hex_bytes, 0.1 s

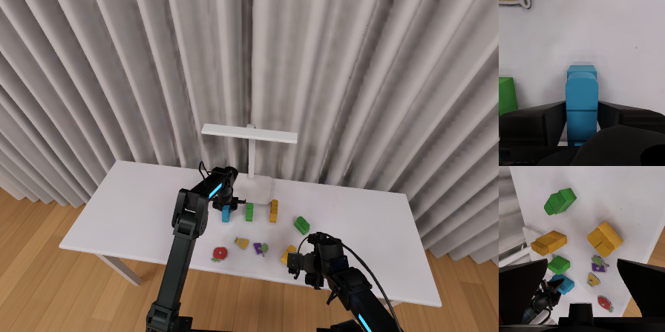R 207 814 313, -15 78 61, -9 61 -79, 80. L -96 957 559, 0 100 -1, -99 0 10, 29. Camera 983, 0 76 65, 100 -1 0

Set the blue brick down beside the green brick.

8008008008008008000BC8078027FC800800800FFF
